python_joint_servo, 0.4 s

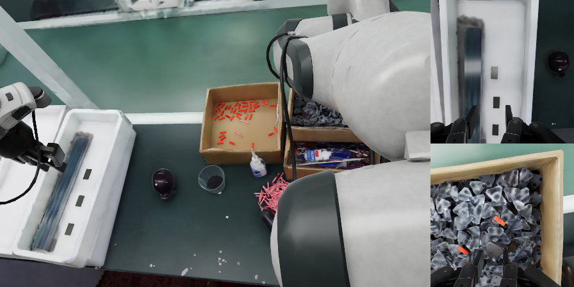R joints 11 29 -6 -104 4 132 13, 648 -242 122, 0 0 -100, -18 -98 0, 29. L joints 37 -14 -28 -144 -8 131 18, 436 376 219, 0 0 -100, -5 -100 0, 40. Camera 153 -195 866, 45 28 -85, 13 -96 -25
right.servo_j([0.198, 0.505, -0.109, -1.809, 0.072, 2.310, 0.220])
right.gripper.move(0.029)
left.servo_j([0.641, -0.245, -0.482, -2.511, -0.147, 2.282, 0.307])
left.gripper.move(0.040)

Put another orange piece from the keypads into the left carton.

right.servo_j([0.204, 0.504, -0.125, -1.773, 0.081, 2.271, 0.298])
